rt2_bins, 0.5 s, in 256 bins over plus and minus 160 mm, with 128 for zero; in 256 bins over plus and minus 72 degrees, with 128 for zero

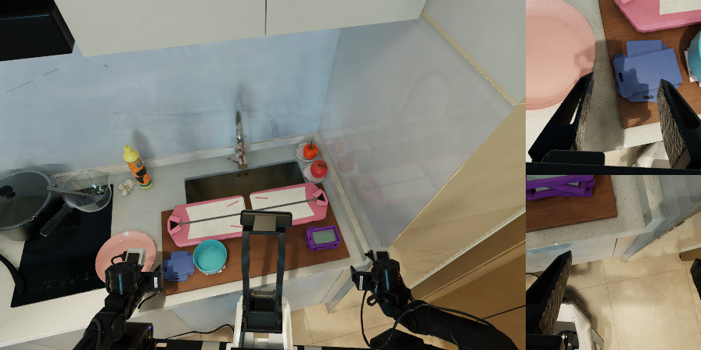R 204 -313 151, 69 -1 -72, 1 -100 3, 89. L 180 336 162, 75 1 -66, 2 -100 0, 45. Camera -104 2 1071, 57 1 -82, 4 -100 1

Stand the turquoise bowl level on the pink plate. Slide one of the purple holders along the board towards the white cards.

0 163 164 122 128 151 130 14 153 110 114 128 149 127 134
